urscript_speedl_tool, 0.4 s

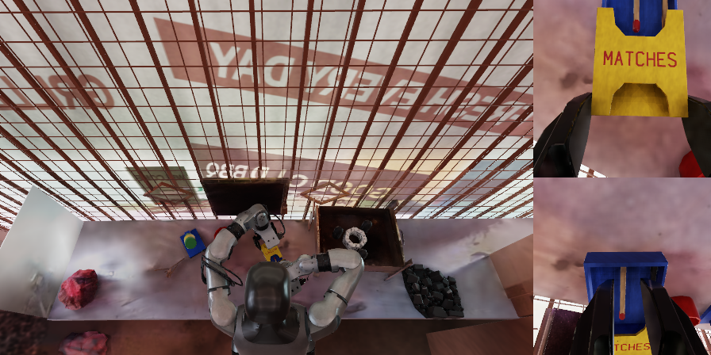R 31 1082 288, -17 94 30, -89 -2 -46, 17. L -14 1062 375, 17 93 -33, -88 -1 -47, 60. Camera 1191, -1 84 54, 100 2 0

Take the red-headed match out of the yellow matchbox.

speedl(in_tool([0.001, 0.000, 0.017, 0.00, -0.01, 0.01]), a=5) # right
rq_move(255) # right
speedl(in_tool([0.000, 0.000, 0.000, 0.00, 0.00, 0.00]), a=5) # left
rq_move(89) # left
